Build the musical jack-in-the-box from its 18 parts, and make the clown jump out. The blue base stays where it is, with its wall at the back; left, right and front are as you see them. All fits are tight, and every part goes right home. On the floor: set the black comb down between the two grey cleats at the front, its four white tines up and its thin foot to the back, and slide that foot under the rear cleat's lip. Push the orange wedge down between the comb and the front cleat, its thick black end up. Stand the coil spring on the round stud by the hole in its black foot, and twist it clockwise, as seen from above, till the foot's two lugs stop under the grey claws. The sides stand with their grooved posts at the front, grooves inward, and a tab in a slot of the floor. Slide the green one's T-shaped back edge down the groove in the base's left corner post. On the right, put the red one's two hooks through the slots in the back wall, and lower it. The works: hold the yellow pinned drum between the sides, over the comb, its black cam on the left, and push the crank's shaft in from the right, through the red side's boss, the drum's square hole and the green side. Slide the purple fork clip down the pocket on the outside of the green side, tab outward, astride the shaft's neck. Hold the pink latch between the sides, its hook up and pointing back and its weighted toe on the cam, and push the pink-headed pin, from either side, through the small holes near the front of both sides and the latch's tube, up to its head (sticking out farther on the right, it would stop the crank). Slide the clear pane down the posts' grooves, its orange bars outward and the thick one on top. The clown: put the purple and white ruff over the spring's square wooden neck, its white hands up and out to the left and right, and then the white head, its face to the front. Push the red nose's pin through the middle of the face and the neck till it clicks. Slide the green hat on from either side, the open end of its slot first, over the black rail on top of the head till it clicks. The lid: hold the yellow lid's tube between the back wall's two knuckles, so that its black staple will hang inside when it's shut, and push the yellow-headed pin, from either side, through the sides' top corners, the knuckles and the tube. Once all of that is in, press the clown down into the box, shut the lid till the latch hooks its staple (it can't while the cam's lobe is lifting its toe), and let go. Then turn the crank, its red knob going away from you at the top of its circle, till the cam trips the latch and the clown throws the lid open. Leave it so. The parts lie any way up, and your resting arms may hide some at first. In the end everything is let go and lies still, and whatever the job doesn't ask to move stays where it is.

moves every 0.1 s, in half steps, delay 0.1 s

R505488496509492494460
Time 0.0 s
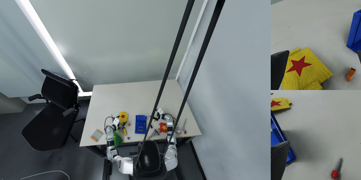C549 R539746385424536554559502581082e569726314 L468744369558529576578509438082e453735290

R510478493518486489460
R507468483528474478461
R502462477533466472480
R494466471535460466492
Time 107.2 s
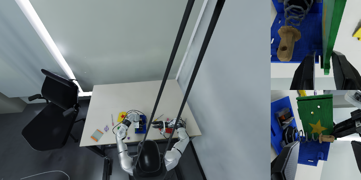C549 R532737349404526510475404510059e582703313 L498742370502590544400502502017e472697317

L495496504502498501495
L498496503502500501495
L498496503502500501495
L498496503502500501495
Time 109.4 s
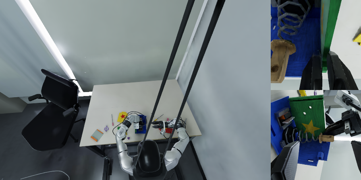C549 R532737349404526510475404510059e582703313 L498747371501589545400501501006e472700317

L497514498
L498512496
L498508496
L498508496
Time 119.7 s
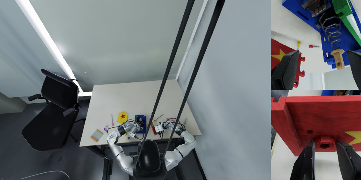C549 R539752344438578505472472592022e589697305 L506740350528584547422492562058e457698310

R425504512459526547490
R425510518460528548490
R440516521469528539490
R453518520475526531490
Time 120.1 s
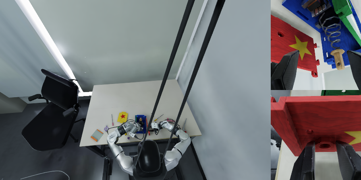C549 R526754345420560499492492599022e584705311 L506740350528584547422492562058e457698310

R474508516487516518490
R489500509496506509490
R498494503
R496494499
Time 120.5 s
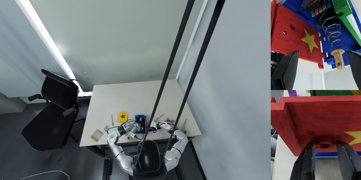C549 R522757348415552502502500600022e582710313 L506740350528584547422492562058e457698310

R492496497
R494496498
R495496496
R497498498
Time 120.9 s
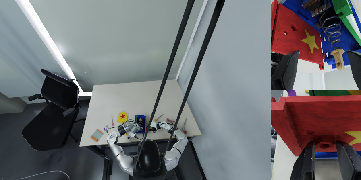C549 R521756348414552502502499600022e581710313 L506740350528584547422492562058e457698310

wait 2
R499506502
R496510505
R498510506499500502490
R501506508
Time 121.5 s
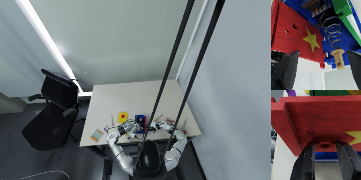C549 R521757348414551502502500600022e581711313 L506740350528584547422492562058e457698310

R503504507
R500502507
R500502507
R500502503
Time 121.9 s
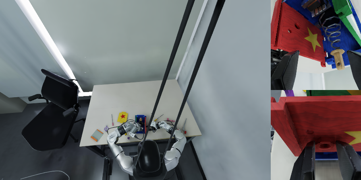C549 R521758349414550502502500600022e580712313 L506740350528584547422492562058e457698310

R500500503
R500498500
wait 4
R502500504503502500490
R503500507
R501500508
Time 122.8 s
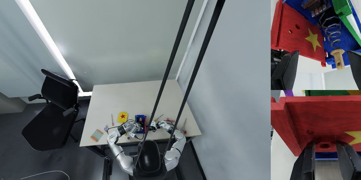C549 R521758349414550502502500600022e579712314 L506740350528584547422492562058e457698310

R500500510
R497500510
R499498509
R501498506
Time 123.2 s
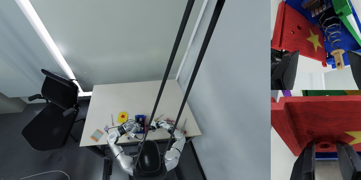C549 R521758351414550502502500600022e579712314 L506740350528584547422492562058e457698310

hold
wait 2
R501498506
R501496508
R499498512
